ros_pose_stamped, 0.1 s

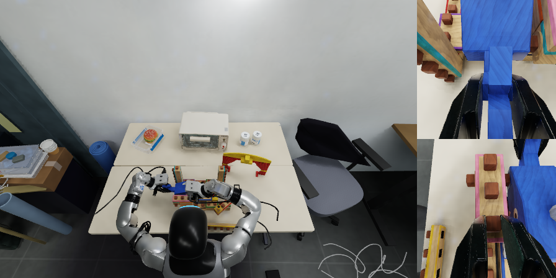R 254 34 143, 2 71 -70, 100 -2 0, 13. L 313 140 105, -1 -71 -70, -100 1 0, 20. Camera -111 -44 1030, 63 -2 -78, -2 -100 1
right_pose: {position: {x: 0.2541, y: 0.0341, z: 0.1431}, orientation: {x: -0.660, y: -0.645, z: -0.275, w: 0.270}}
right_gripper: {position: 0.0131}
left_pose: {position: {x: 0.3135, y: 0.1404, z: 0.1053}, orientation: {x: 0.647, y: -0.658, z: 0.272, w: 0.273}}
left_gripper: {position: 0.0199}

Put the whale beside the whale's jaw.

right_pose: {position: {x: 0.2520, y: 0.0247, z: 0.1236}, orientation: {x: -0.682, y: -0.638, z: -0.244, w: 0.260}}
right_gripper: {position: 0.0000}
left_pose: {position: {x: 0.3126, y: 0.1392, z: 0.1054}, orientation: {x: 0.646, y: -0.661, z: 0.265, w: 0.275}}
left_gripper: {position: 0.0045}
